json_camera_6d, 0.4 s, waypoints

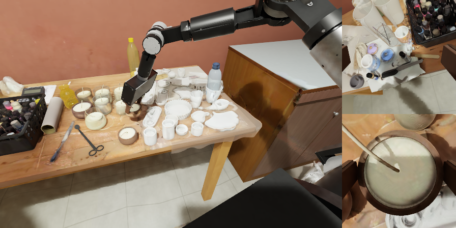R -159 -34 689, -36 58 73, 47 -57 68, 71. L -608 -25 183, -35 5 93, 91 24 33, 74. Base. Head -27 40. Camera 505, 0 -76 -64
{"right": {"position": [-0.159, -0.034, 0.689], "rotation": [-0.808, -0.585, 0.066, 0.468, -0.570, 0.676], "gripper": 0.071}, "left": {"position": [-0.608, -0.025, 0.183], "rotation": [0.209, -0.969, 0.133, 0.911, 0.243, 0.332], "gripper": 0.074}, "base": [0.000, 0.000, 0.000], "head": [-0.470, 0.697]}

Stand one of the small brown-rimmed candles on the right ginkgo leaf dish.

{"right": {"position": [-0.122, -0.075, 0.655], "rotation": [-0.821, -0.569, 0.046, 0.439, -0.579, 0.687], "gripper": 0.029}, "left": {"position": [-0.608, -0.025, 0.183], "rotation": [0.209, -0.969, 0.133, 0.911, 0.242, 0.333], "gripper": 0.074}, "base": [0.000, 0.000, 0.000], "head": [-0.468, 0.697]}
